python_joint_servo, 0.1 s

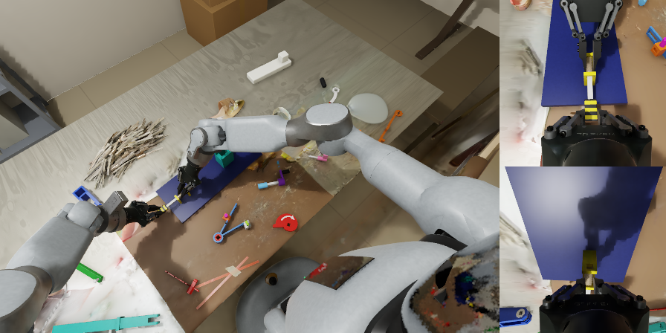R joints 1 88 -66 44 -146 10 52, 547 163 54, -8 59 -80, -98 -18 -3, 13. L joints 152 49 -58 -67 -71 -11 41, 533 246 56, 8 -52 -85, -99 -17 0, 20. Camera 138 129 960, 36 -24 -90, -55 -83 0
right.servo_j([0.013, 1.532, -1.155, 0.766, -2.546, 0.177, 0.900])
right.gripper.move(0.013)
left.servo_j([2.654, 0.861, -1.020, -1.164, -1.241, -0.197, 0.718])
left.gripper.move(0.020)

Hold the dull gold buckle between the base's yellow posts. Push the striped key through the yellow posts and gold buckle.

right.gripper.move(0.000)
left.servo_j([2.654, 0.862, -1.022, -1.168, -1.242, -0.195, 0.713])
left.gripper.move(0.000)
